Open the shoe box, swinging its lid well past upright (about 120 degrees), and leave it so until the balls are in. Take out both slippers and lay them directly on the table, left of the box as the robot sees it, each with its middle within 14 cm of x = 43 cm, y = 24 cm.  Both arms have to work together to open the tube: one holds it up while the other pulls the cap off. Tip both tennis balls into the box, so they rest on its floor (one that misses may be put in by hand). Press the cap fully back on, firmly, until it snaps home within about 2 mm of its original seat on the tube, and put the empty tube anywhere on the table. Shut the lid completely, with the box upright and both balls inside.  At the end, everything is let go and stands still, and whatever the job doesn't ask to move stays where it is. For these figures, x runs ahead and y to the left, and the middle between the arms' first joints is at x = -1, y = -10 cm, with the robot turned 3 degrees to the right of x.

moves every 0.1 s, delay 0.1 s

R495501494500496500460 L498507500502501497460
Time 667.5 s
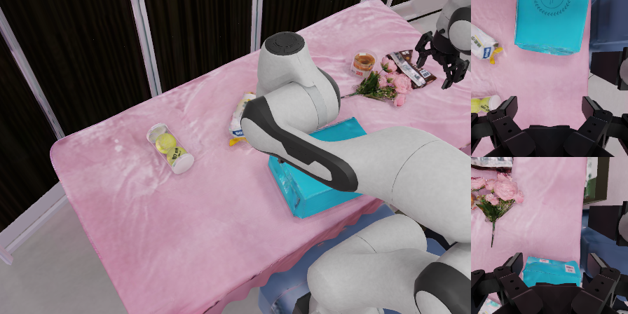C557 R633732465500600498551498414085e693645365 L524727405501600504551503414085e585645301

R490501489500492500460 L497514500503501493460
R480503478500484500460 L494528500506502487460
R472504468500478501460 L492542500508503481460
R477504471500482501460 L494538500506503484460
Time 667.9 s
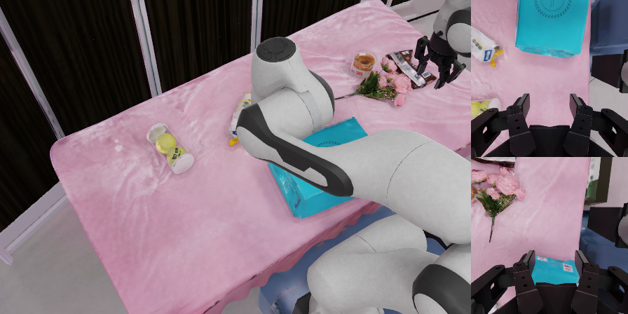C557 R629732462501600498561498421045e694645365 L522731404509599509550504414041e583644302

R478505468500482501460 L496543502506503483460
R478506466499481502467 L499545505506504483473
R481506469499483502482 L501539506506504485487
R477506465499480502495 L501543505507504483500
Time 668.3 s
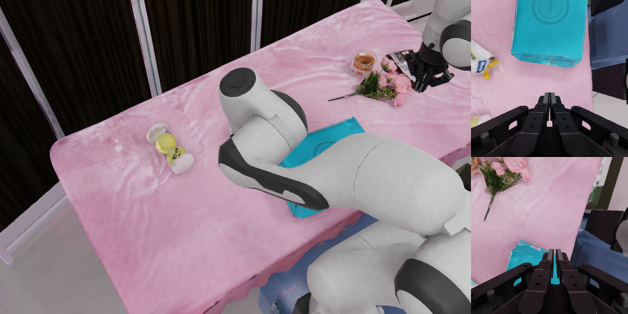C557 R622732454502600499574498433002e698646366 L521742404525596515548501413001e576641306

R474506462499477502500 L502544506508504481500
R480506470499482502500 L502534505506503485500
R478506468499481502500 L502537504506503484499
R476507466499479503499 L503538506507503483499
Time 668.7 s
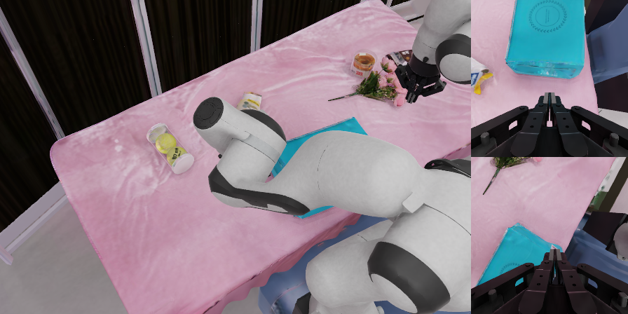C557 R615733446503600500585498448002e701646367 L522752404541589521546500411001e567639314

R481506472499483503499 L502529506506503487499
R478507469499481502499 L500534506505503485499
R475508466499479502499 L500538507506504483499
R480507472499483502499 L500530506505504486499
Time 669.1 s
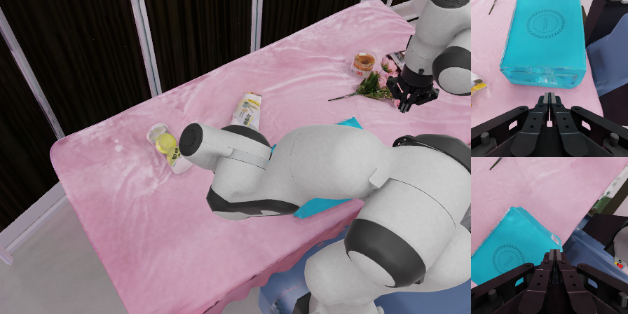C557 R609734438502600500594498466002e703646369 L524760406555579528544501410001e559638324

R477508469498481502499 L499537505505505485499
R474509467498478502499 L501541506506505483499
R479509474498483501499 L500533506504504486499
R475511470498481501499 L499540505504504485499
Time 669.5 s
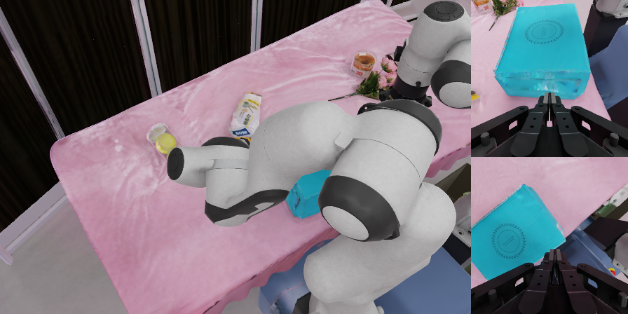C557 R603734430500600501599500484002e704646372 L525769407567567532542501409001e551639341

R472512468498479500499 L500544506506504483499
R477511474497483500499 L499534505505504486499
R474511471497481499499 L497533502504504488499
R472509470497480499499 L497528503503503490499
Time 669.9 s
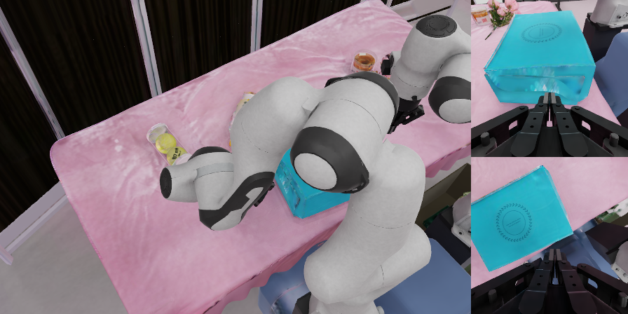C557 R597736423500600502600500502002e704645375 L527779407576556532539500408001e543645360

R474507474497483500499 L498519505504502492499
R474507474497484500499 L498512505503501494499
R476507477497485499499 L498507504502500496499
R478507478497486499499 L499503503502500497499
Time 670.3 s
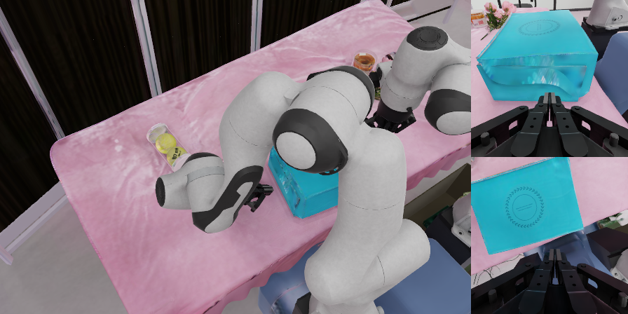C557 R591737416499600503598500519002e702643378 L526783408580551531537499407001e539650368

R480506480496488499499 L499501503
R482506482496490499499 L500501503
R485506485496492499499 L500501503
R486506486497493500499 L500502502
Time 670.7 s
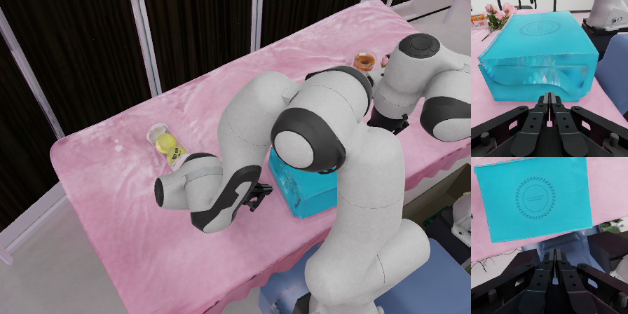C557 R587737412500600502596500528002e699642380 L526783408581550532537499407001e538651369

R487506486497493500499 L500503501
R488505486497493500499 L500503500
R488505486497493499499 L500502500
R490505488497495499499
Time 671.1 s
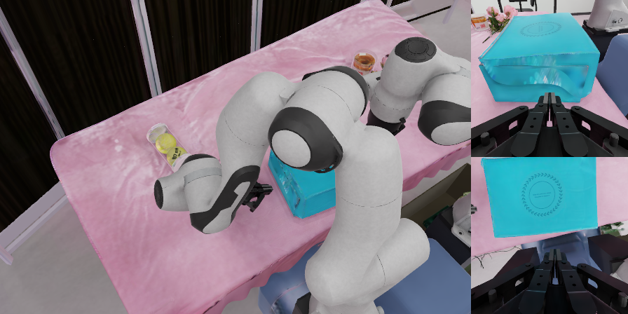C557 R586737410499600502594500534002e698641381 L526784408581549532537500407001e537652370

R491505490497496499499
R493505492497497499499
R494505493497498500499
R494505494497498500499
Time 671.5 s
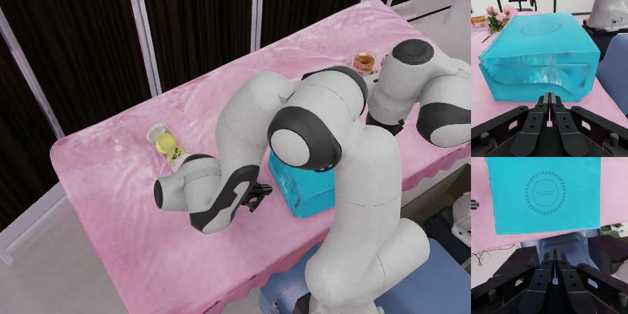C557 R585738409500600502593500536002e697641381 L526784408581549532537500407001e537652371

R494505494497499500499
R495504494
R496503496
R498501498
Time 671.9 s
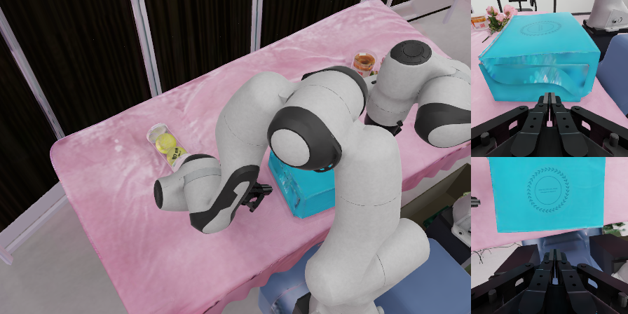C557 R584739408500600500593500536002e696640382 L526784408581549532537500407001e537652371

hold
hold
hold
hold
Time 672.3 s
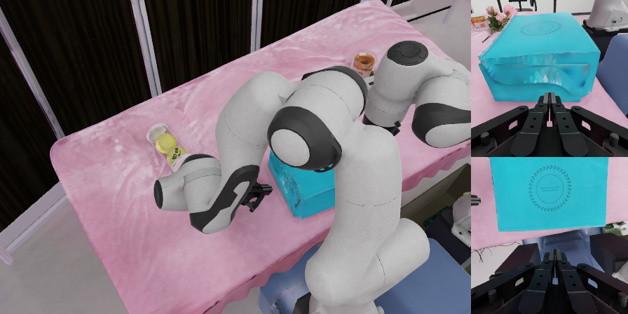C557 R583739408500600499593500537002e694640382 L526784409581549532537500407001e537652371

hold
R501500500 L506508502
L511516504
L518523506500499501499
L523530505
L524529503
R501500501 L524525503
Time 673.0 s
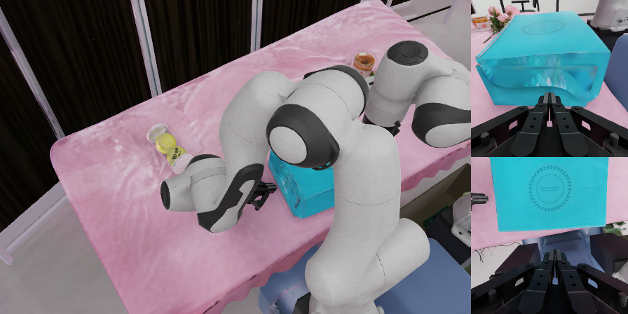C557 R583739408500600499593500537002e694640382 L531788412581548534539501408001e538653372

R501501501 L518518502
R501501501500499500499 L513513501
L508508500
L505504498
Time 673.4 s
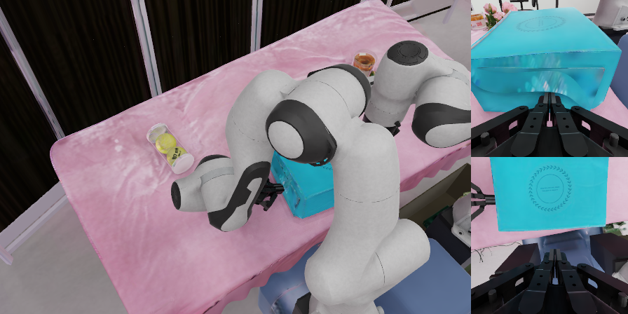C557 R583739408500600499593500537002e694640382 L536790413581548533538500408001e538654374

L504499497
R501502501 L505494496
R501502501 L506485494
R501502501 L507476491
R501502501 L508463490
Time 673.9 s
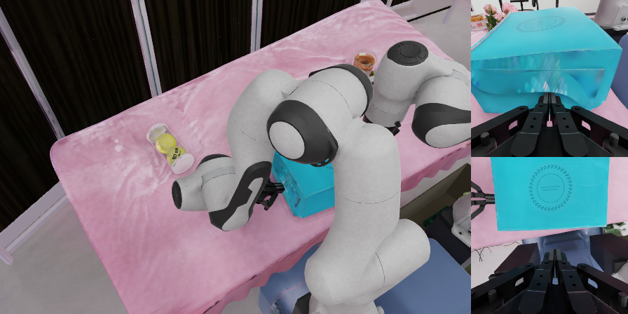C557 R583739408500600499593500537002e694640382 L536788413581548534538501408001e539652371

L508454489
L507447494
L506445498
L506452499
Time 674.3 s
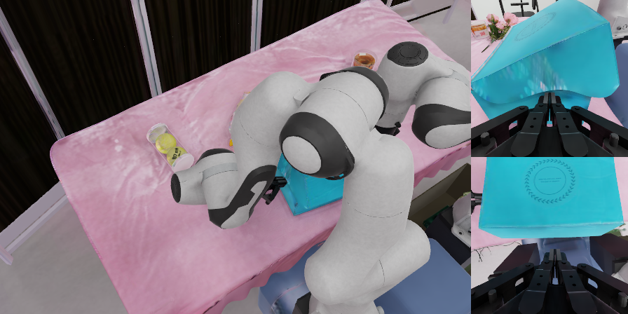C557 R583740408500600499593500538002e694640382 L536776413581548534538502408001e544646361

L504455504
R500500501 L502457508
L502463508
R498500505 L499465512497501499499
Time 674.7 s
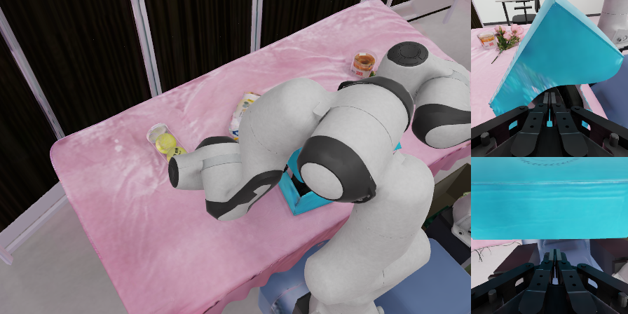C557 R583740408500600499593500537002e694640383 L535763417580549536540503408001e548641350

R496500510 L495466517497502500499
R491501522 L494474514497502500499
R486501534 L495483511496502501499
R481496542 L498491504496503500499
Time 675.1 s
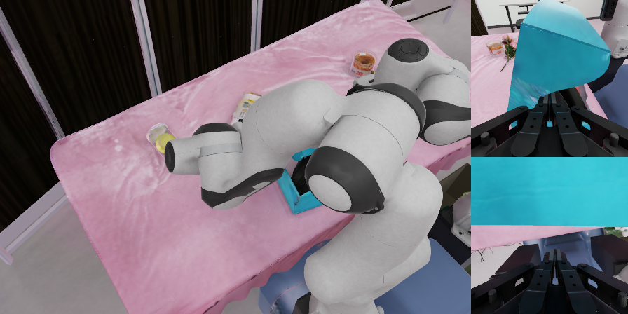C557 R582739411498600499593503537002e693640383 L533754422580548537540503409001e550639346

R477490547 L500496499496503500499
R479490538502499497499 L501499497496502500499
R479485537502499496499 L501500496496502500499
R481482537502498496499 L502500496496502500499
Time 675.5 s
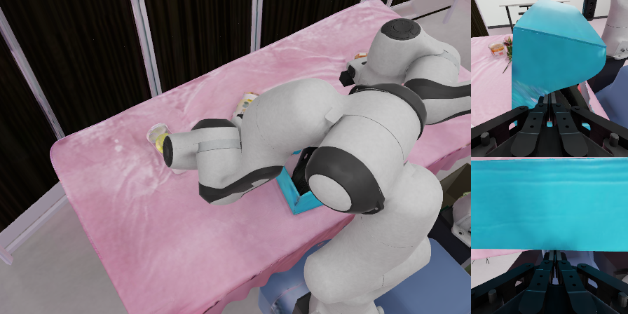C557 R577736422496600497593505537002e688638386 L533753423580548537540503408001e550639346

R481477542503498495499 L501500496496502500499
R486482535503499495499 L500501497497502501499
R485485538503499495499
R484487540502499495499
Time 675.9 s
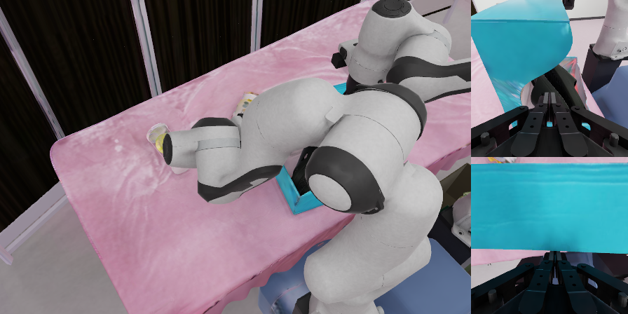C557 R573730431496600498593505537002e683637389 L534753422580549534538500408001e550639347

R481487546502499495499
R484490540502499495499
R483493543502500495499
R482496544502499495499
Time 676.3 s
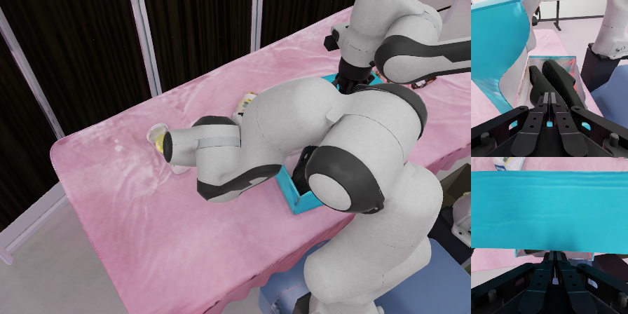C557 R569727441495600497593506537002e677637392 L534753422581549533538500407001e550639347

R482497544502499495499
R485498538502499494499
R487500534502499494499
R489502529503499494499
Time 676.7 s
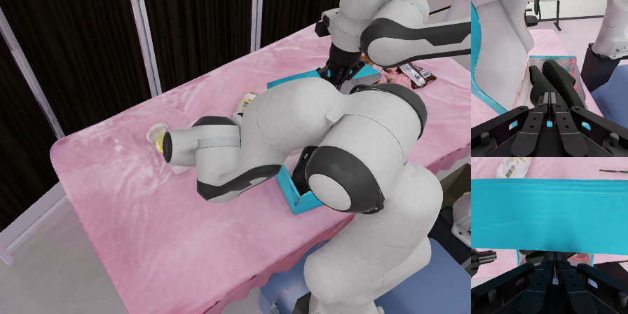C557 R564726450495600497593505537002e671637397 L533753422580549533538500408001e550639347

R490502527503499495499
R492502524503499495499
R493501522502499496499
R495500518502499496499
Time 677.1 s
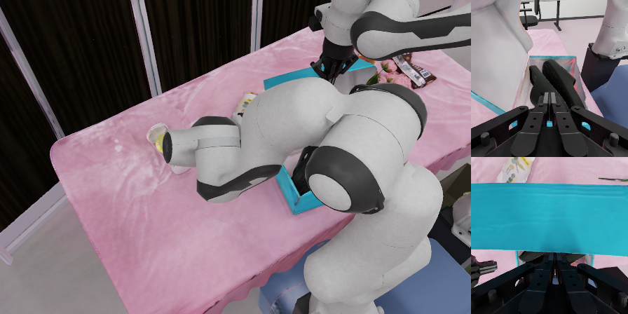C557 R562727455496600497593505538002e666637400 L533753422580549533538500408001e550639347

R496500517502500496499
R496501516502500495499
R496501517502499495499
R495502517502499495499
